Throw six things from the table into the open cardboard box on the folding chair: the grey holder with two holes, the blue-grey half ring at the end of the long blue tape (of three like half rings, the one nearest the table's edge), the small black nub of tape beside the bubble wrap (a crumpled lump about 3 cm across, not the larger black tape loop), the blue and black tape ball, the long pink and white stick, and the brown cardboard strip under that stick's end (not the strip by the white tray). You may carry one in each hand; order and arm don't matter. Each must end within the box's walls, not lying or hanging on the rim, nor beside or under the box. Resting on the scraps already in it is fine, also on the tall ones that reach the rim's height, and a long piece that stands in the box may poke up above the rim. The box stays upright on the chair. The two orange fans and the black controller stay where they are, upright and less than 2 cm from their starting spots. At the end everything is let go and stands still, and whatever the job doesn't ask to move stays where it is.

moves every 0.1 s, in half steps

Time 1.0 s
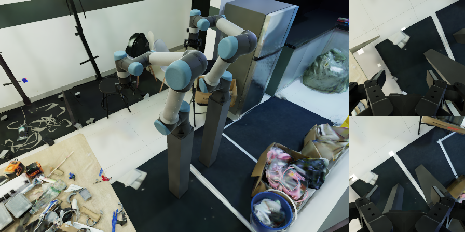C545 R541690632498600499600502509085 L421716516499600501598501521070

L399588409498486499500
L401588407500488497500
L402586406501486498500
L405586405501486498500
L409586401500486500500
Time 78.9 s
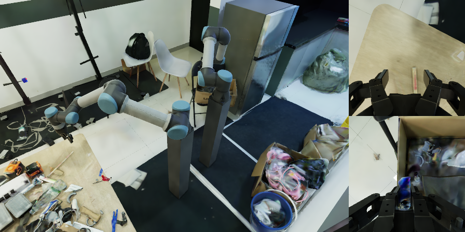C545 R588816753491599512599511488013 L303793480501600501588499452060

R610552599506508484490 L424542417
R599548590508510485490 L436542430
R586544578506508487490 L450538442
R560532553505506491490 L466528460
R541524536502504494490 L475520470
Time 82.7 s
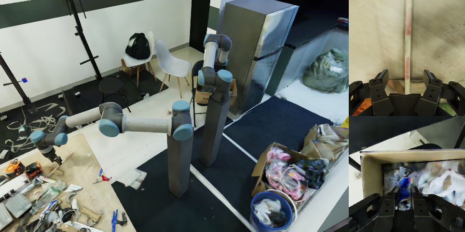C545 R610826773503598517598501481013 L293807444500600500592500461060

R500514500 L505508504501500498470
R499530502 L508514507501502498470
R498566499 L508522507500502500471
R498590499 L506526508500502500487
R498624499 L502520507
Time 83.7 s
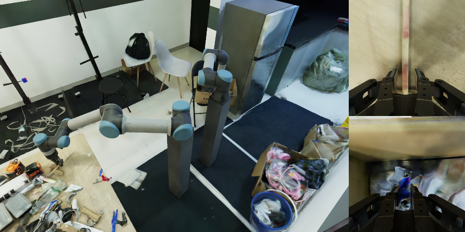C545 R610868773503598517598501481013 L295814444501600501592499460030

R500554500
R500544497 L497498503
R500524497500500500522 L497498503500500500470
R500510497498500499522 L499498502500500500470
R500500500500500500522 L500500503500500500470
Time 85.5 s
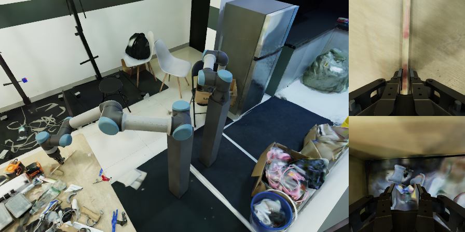C545 R609867772502599516598501482035 L298812448502600501592499460010

R500352506 L525424538
R501336508 L519416533
R500340506 L511430523
R500356506 L507446517
R500398506 L501470508
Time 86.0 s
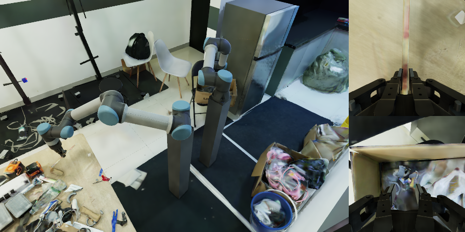C545 R610837772502599517598501482035 L303800454502600501592499460010

R500426506 L497480503
R500466503 L494488500
R499482502 L494488500
R499496502 L494488500
R500496503 L496492502
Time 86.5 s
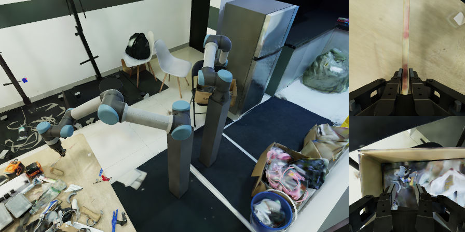C545 R610828772502599517598501482035 L303798454501600501592499460010

R500496503 L497494500
R499496502 L497496500
hold
hold
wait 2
R489492491 L509498508
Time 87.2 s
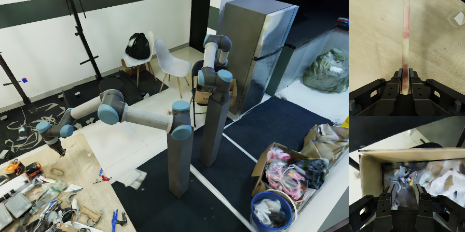C545 R609828772502599517598501481035 L303798455501600501592499460010

R479484479497498503500 L517494517
R454468452496496507500 L535482542
R436456430494492513500 L546474559
R413442408492490515500 L566466582500498497490
R403434399493488517500 L574462594500496497490
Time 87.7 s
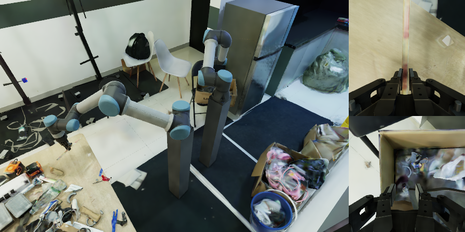C545 R599821761495599513599507485035 L311794464501600501592499460010

R397434390491488519500 L583462605501492496490
R395434389493488520500 L586464608502490494490
R394442388491488519500 L588470609504486490490
R393448385493488520500 L588472609502484489490
R392456384493488520500 L588474609502482489490
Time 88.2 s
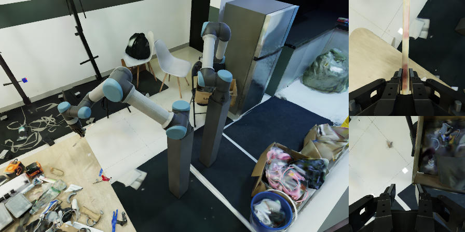C545 R572805732477597505597523494035 L333785491508600503595493470010

R390458382493488520500 L591476609502482489490
R390460382493488520500 L591476609502482486490
R390460382493488523500 L591478609502482486490
R390460382494488522500 L591478609502482486490
R390460382494488522500 L591480609501482487490
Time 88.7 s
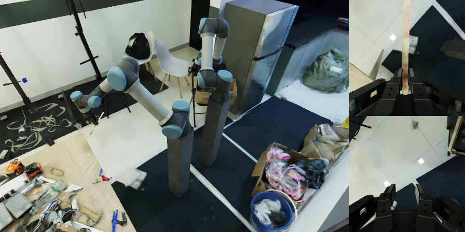C545 R549797708462592497592538500035 L352781514517598506597484483010

R390460382494488522500 L591482609499484486490
R390460382496488523500 L591484609499484486490
R390460382496488523500 L592488610499484486490
R390462382496490523500 L592492610501484487490
R390462382496490523500 L592498610499484489490
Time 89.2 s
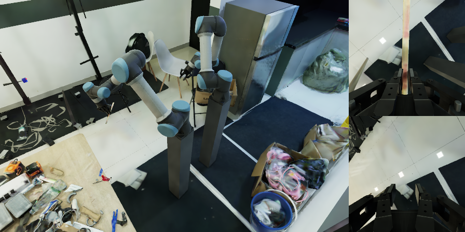C545 R521787678445583489583556507035 L374777542527596509596473497010

R392460381496490523500 L593500609499486489490
R392460381496490523500 L592502610498486487490
R392460381496490523500 L592502610498486487490
R390462382496490523500 L591504609498486487490
R392460381497490524500 L592504607499488489490
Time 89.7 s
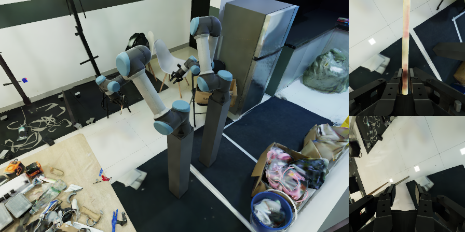C545 R496777651432571482570570511035 L395777567535593511593464508010

R392462381497492524500 L591504609499488489490
R392462378497492524500 L592506610496486489490
R390466379497492521500 L592506610496486489490
R392466378497492521500 L593510609496488489490
R386480384497494521500 L593510606498488487490
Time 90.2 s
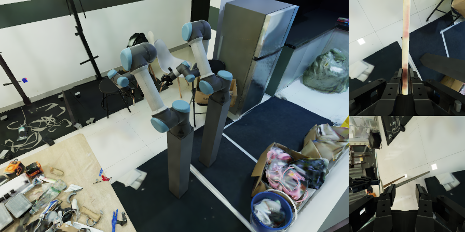C545 R471768624421557477555582515035 L416777593542590514588456518010

R381492390497494519500 L592512605496488486490
R383520415497496513500 L580512591495488488490
R393538437499498507500 L569512579495490490490
R423542467 L547510552497494495490
R448532478 L534510538498496496490
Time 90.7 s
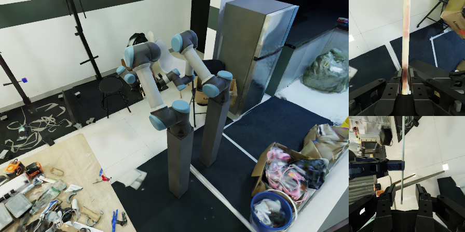C545 R447772608417549474547587515035 L432777611547587516583450525010

R478518491 L515510516
R491512495 L508510507
R500506500 L501508498
R500506500 L501508498
R500506500 L501506498
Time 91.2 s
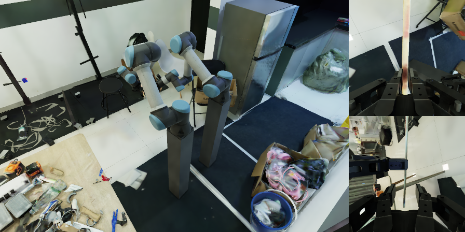C545 R445773607417549474547587515035 L433778613548587516583450526010

R501506498
R500502500
hold
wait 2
R490504496
R481508494
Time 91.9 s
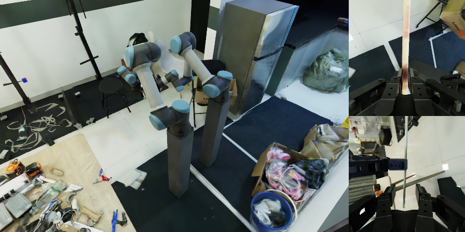C545 R444774607417550474547587515035 L433778613548587516583450526010

R464518487
R454524486
R455524484
R465520488
R477516490
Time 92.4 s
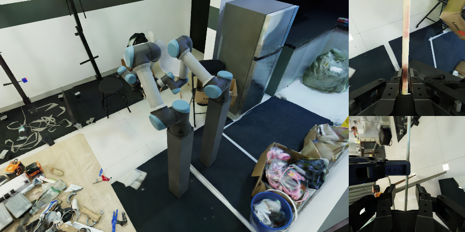C545 R435779604417550474547587515035 L433778613548587516583450526010

R480514493
R490510496
R496504499
R500502500500498500465
R500500500500498500465
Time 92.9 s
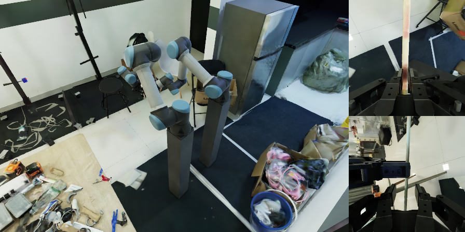C545 R433780603417550474547587515026 L433778613548587516583450526010

R500500500500500500467
R502500501500500500481
R502500501500500500495
R500500500500500500495
hold
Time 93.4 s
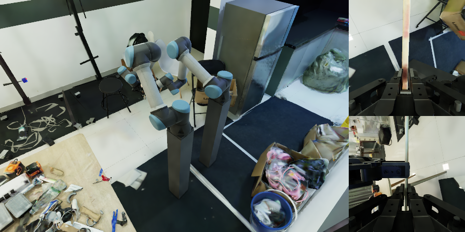C545 R434780603417550474547587515005 L433778613548587516583450526010

hold
hold
hold
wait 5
L500500500500500500520
L500500500500500500520
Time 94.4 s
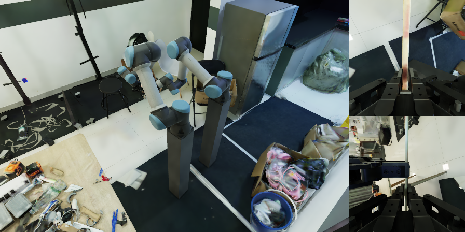C545 R434780603417550474547587515005 L433778613548587516583450526015

L498500499500500500520
L498500499500500500510
L493490496
L487480494
L469460484
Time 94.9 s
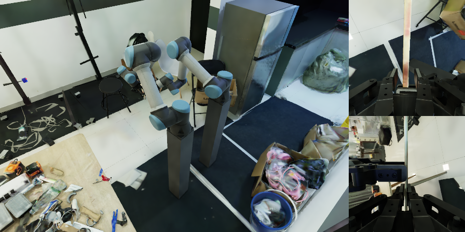C545 R433780603417550474547587515005 L432778612548586515582450526030

L456444474499498502500
R513496506 L433450443496494505500
R526490512498500499496 L421468417495490506500
R560480532495502493496 L414488395493486508500
R582472546492504491496 L417494392493486508500
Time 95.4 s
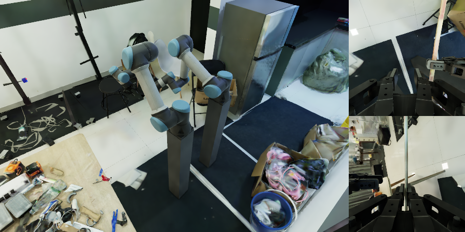C545 R440778606418551474549586513005 L417771595545588514582454534030

R608480574486510482496 L418498388492486509500
R615492590483514477496 L418498388492486509500
R619510607478520470496 L416500386492486509532
R613520610478522467496 L416500389493486508532
R611528613477524466496 L416500386493486508532
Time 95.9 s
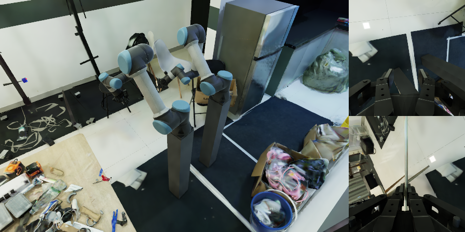C545 R466779628427563475567574492005 L399773569538592512580461546050

R611530613478524465496 L418500388493484508519
R611530613478526465496 L416500386492484509506
R611530613481528464496 L416502386492486509500
R611530613482530466496 L416504386492486509500
R611530616482530466496 L418506388493486508500
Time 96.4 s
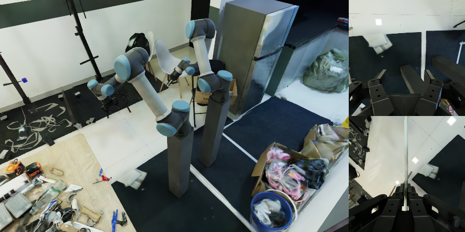C545 R491786654442578478580550465005 L381775543531595510576469557062

R611530616482532466496 L418506388493484508500
R611528616485532466496 L419506386493484508500
R611530613488534465496 L418508385492484509500
R611530616488534465496 L418510385492484509500
R611532613488536465496 L419514386494482510500
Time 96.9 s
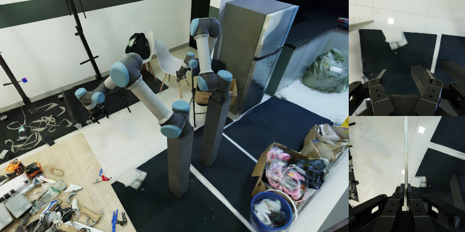C545 R517793680460590481577522440005 L363777518524597507570478568062

R612532615489536467496 L420516385494480510500
R612534612492536466496 L420518385492480512500
R612534612494536468496 L419520383492480512500
R613534610494538468496 L420520385492480512500
R613534610494538468496 L419520386494478510500
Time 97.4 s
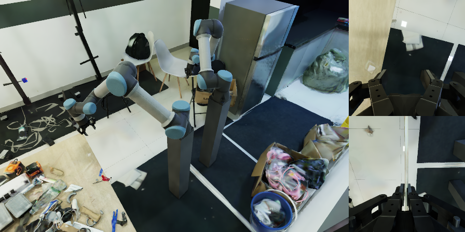C545 R542800706479597485559500419005 L345782492515599505560487579062

R613534610497538468496 L419518386495478512500
R612536609499538467496 L419518383494478513500
R612538609501540469496 L419518383494478513500
R613540608502538470496 L420520385494478513500
R613544608504538471496 L420522385495480512500
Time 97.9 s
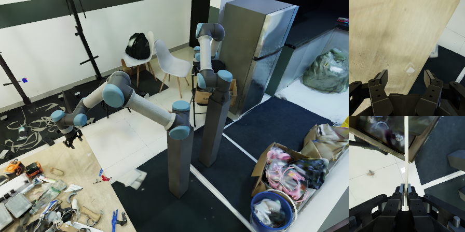C545 R567808732500599489530490405005 L327787466505600502546496589062

R613546605504536471496 L422524383496482510500
R614550603505536473496 L422530386498486509500
R614550603505536473496 L425538389499490507500
R613552602508536473496 L427548393
R613550602510536474496 L430554395
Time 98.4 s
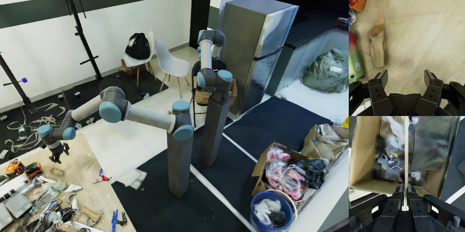C545 R590817755517598492503492400005 L311794444499600501539500592062

R602546590510532477496 L441554413
R593542579510528480496 L454552428
R563532553506518484496 L470540452
R546524535504512490496 L481528464
R521514513501506496496 L492512482
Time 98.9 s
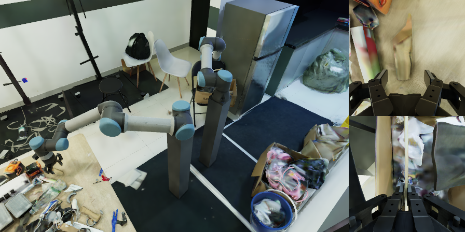C545 R608824772530595495483500402005 L301805430499600501539500592062

R513510503 L496504489
R504506495 L500500494
R503504497 L500498494
R503504497 L500498494
R503504497 L500498494
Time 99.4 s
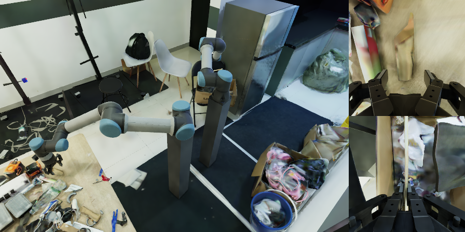C545 R609825772531595495482501402005 L301805429500600501539500592062

L498496496
hold
hold
hold
R501516498 L497508500500500500490
R501532498 L496516499500498500490
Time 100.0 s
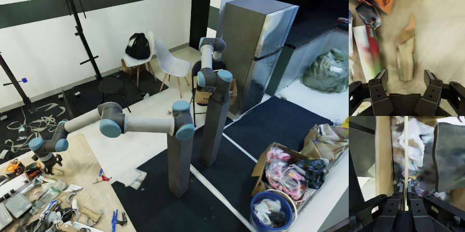C545 R609827772531595495482500402005 L301806429499600500539500592057

R501570498 L497530500500498500491
R500596500 L498536499
R500630500 L500534500
R500646503 L500528500
R500648503 L502522501
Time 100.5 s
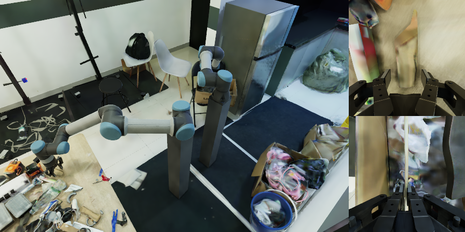C545 R609853771531595494481500402005 L300812428499600500538500593052

R500640503 L500520500
R500610500 L499514502
R500586500 L499508502
R500556500 L502504501
R502546501
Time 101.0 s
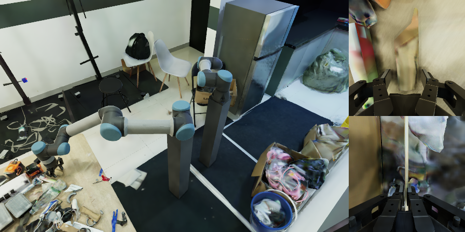C545 R609875771531595495481500402005 L300814428499600500538500593052

R502524501500500500522 L502502501501500498460
R500508503500500500522 L499500502500500500460
R499498502500500500522 L499500502500500500460
R500498503500500500511 L502502501500500500464
L502498501500500500473
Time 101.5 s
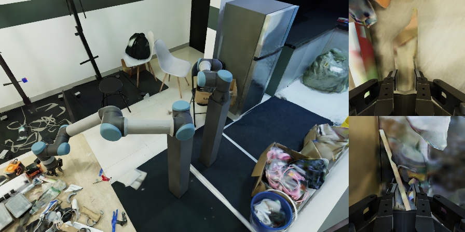C545 R609877772531595495481500402027 L300814428499600500538500593027

L500498503500500500473
L502498501500500500473
hold
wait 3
R500486500 L506494511
R500472500 L511490521
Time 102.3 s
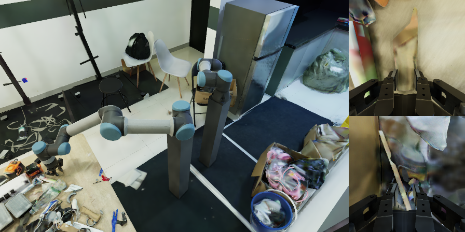C545 R609876771531595494481500402027 L301814429500600501538500593026

R499440502 L521468534
R499418504 L524448540
R500384506 L524426540
R500366506 L518420534
R499352507 L510432525
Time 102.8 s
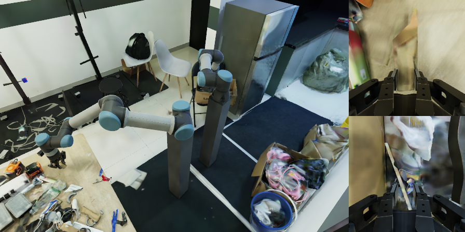C545 R609855771530595494481500402027 L307803437500600501538499593026

R499352507 L505450518
R500370506 L499474510
R500388503 L498484506
R500422503 L496492502
R500444503 L496492502
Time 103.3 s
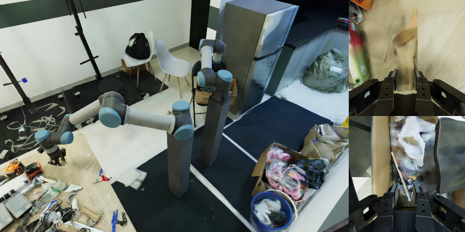C545 R609831771531595494481500402027 L308799439500600501538500593026

R500472503 L494492500
R499486502 L494492500
R499494502 L497494500
R499494502
R499496502
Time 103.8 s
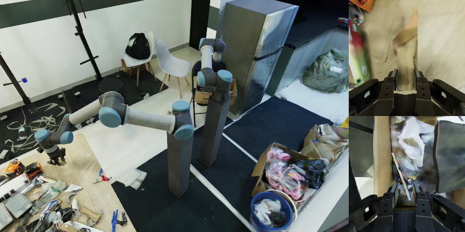C545 R609828772531595494481500402027 L308798439499600500538500593026

R500496500
hold
hold
hold
hold
R490494494499496502509 L506496511
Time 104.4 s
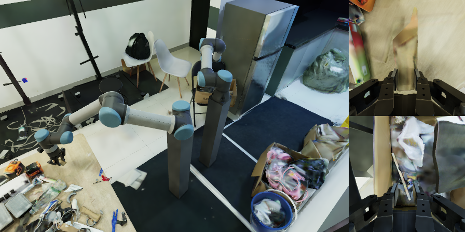C545 R609828771531595494482500402027 L308798439499600501538500593026

R479486484498492506509 L513492522
R454470462494484513509 L531482546
R434458445491478519500 L545474564500502497490
R410442424487468523500 L565466592501504496490
R400434414488464526500 L575462606501506496490
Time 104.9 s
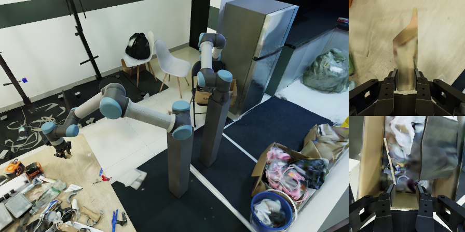C545 R596819760519598492498492400036 L317793453501600501539499592026

R391432406491460529500 L582462615501510496490
R391434406492460530500 L582464615502512494490
R388440404494460532500 L584470616504516490490
R386446402492460533500 L585474618505518488490
R386454400495458533500 L587476619505522488490
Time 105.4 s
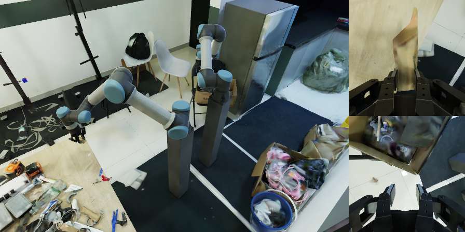C545 R570806738498599488532489406036 L337785480508600503550494587026

R386456400498458533500 L587478619506522490490
R384458398499458534500 L587478619508522488490
R383458400501458535500 L587478619508522488490
R383460400504458535500 L587478619506522487490
R384460398505458534500 L588480618508522488490
